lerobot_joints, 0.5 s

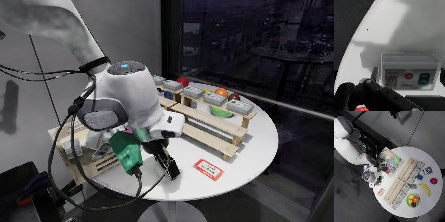R joints -17 15 -1 -146 25 175 -27, 479 -184 18, 25 -5 -97, 24 97 1, 83. Camera 200 -490 453, 60 64 -49, 73 -69 -1
{"j1.pos": -16.8, "j2.pos": 15.0, "j3.pos": -0.9, "j4.pos": -145.9, "j5.pos": 25.4, "j6.pos": 175.4, "j7.pos": -26.7, "grip.pos": 99}

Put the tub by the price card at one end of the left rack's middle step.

{"j1.pos": -17.8, "j2.pos": 16.2, "j3.pos": 0.2, "j4.pos": -145.4, "j5.pos": 26.3, "j6.pos": 176.3, "j7.pos": -27.8, "grip.pos": 100}
